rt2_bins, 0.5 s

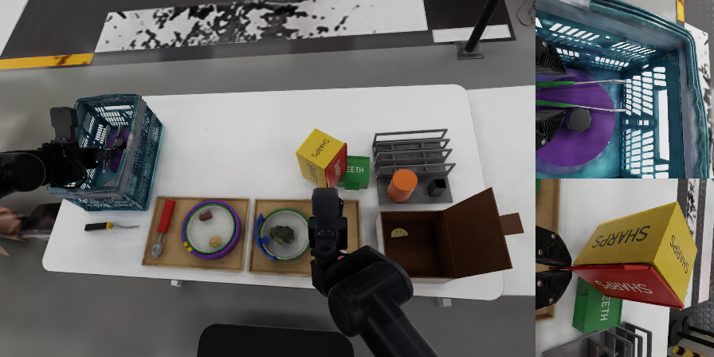R 430 -221 69, 76 -6 -65, -3 -100 5, 4. L 598 428 77, 57 16 -80, 8 -99 -14, 40. Camera 143 -205 858, 41 16 -90, 4 -99 -16

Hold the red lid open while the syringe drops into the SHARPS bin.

0 143 136 136 87 147 160 255 128 128 128 128 128 128 148
